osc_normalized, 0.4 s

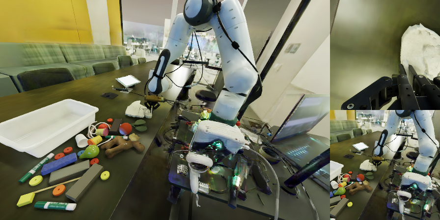R 455 -172 29, 0 0 -100, 93 36 0, 9. Camera 201 565 531, 16 -84 -52, -95 -27 15

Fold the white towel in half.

[0.161, 0.005, 0.378, -0.043, 0.164, -0.002, 1.00]
